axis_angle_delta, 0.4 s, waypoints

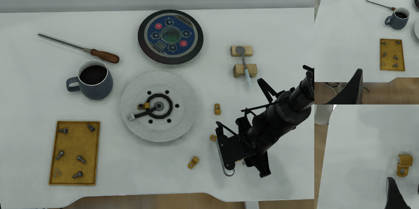R 227 -210 36, -1 1 -100, 96 26 -1, 32. L 82 306 354, 75 -2 -66, -1 -100 2, 100. Camera 8 34 863, 41 -4 -91, -5 -100 2

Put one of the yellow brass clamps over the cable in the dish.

right position: 0.2 0.4 -2.4; rotation: 0.15 -0.97 0.19 0.2; gripper: 3.2
